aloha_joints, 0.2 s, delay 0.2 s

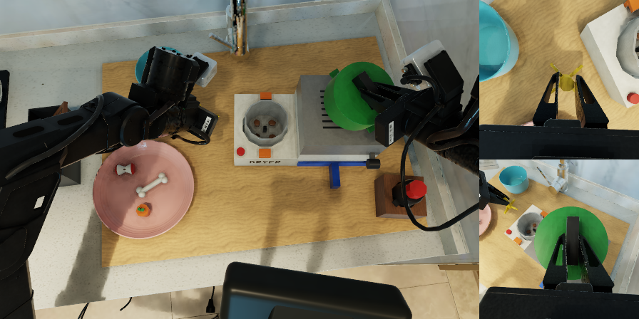R joints 23 94 -81 -2 12 -19, 481 -120 238, 64 57 -52, 67 -75 1, 14. L joints -23 110 -90 14 7 7, 481 156 91, 49 -22 -84, -40 -92 1, 17. Camera 208 44 702, 30 4 -95, 13 -99 0
[-0.405, 1.915, -1.564, 0.251, 0.116, 0.116, 0.18, 0.409, 1.646, -1.417, -0.043, 0.209, -0.332, 0.15]

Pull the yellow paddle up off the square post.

[-0.375, 1.957, -1.544, 0.193, 0.123, 0.104, 0.00, 0.409, 1.646, -1.417, -0.043, 0.209, -0.332, 0.00]
